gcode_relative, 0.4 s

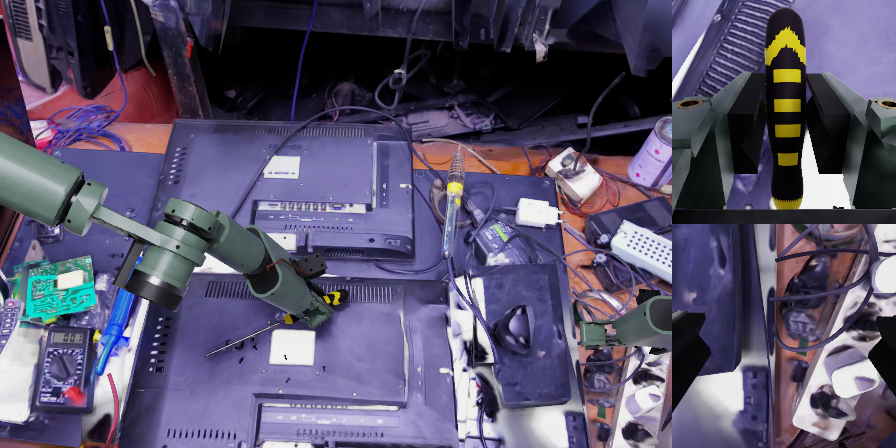R 400 -456 123, 24 1 -97, -2 -100 -1, 75. L 441 -24 128, 20 -36 -91, -88 -48 0, 20. Camera 11 -75 967, 56 3 -83, 6 -100 0

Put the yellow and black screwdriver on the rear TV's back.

T2 G91 G1 X4.7 Y2.8 Z22.1 A0.0 B0.0 C0.0 S11.4
